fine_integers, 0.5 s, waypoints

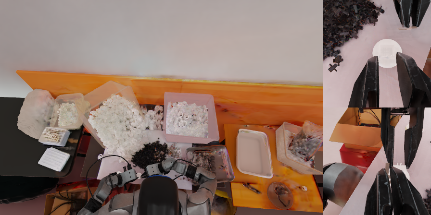R 117 93 42, -37 84 -40, 92 39 -4, 2. L 119 132 18, 24 -65 -72, -93 -36 1, 15. Camera 50 12 1004, 45 0 -89, 5 -100 2
11681,9262,4193,-11581,-16916,-7103,229,11950,13221,1813,21223,-14508,8500,1483

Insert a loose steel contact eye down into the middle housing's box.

12046,10616,4854,-11776,-15929,-8342,0,11961,13198,1831,21220,-14507,8499,0
